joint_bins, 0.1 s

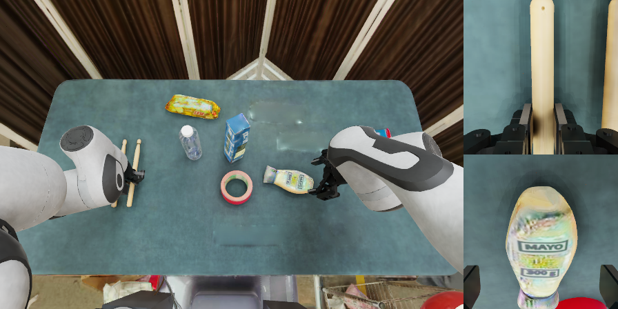R joints -50 10 39 -143 35 145 13, 461 -270 99, 7 42 -90, -99 16 0, 85. L joints -11 16 15 -148 -15 163 149, 433 302 22, 0 0 -100, -6 100 0, 14. Camera 220 -35 847, 37 2 -93, 7 -100 1

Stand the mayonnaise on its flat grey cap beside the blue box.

129 129 128 128 128 130 128 255 128 129 128 129 128 128 128 0
